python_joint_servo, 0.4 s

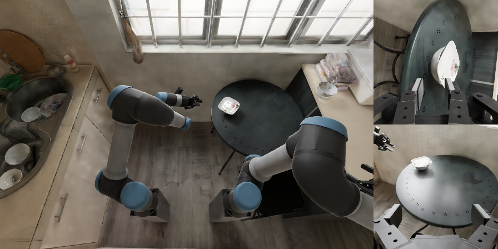R joints -297 -81 89 -42 -58 -160, 84 -670 1085, 79 39 -47, 44 -90 0, 85. L joints -205 -47 109 -201 -129 -61, 612 -55 835, 27 -82 -51, 15 -49 86, 27. Camera -132 14 1828, 50 1 -87, 1 -100 0
right.servo_j([-5.183, -1.417, 1.553, -0.727, -1.012, -2.799])
right.gripper.move(0.085)
left.servo_j([-3.575, -0.821, 1.903, -3.508, -2.248, -1.062])
left.gripper.move(0.027)

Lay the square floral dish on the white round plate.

left.servo_j([-3.665, -0.659, 1.729, -3.554, -2.306, -1.089])
left.gripper.move(0.028)
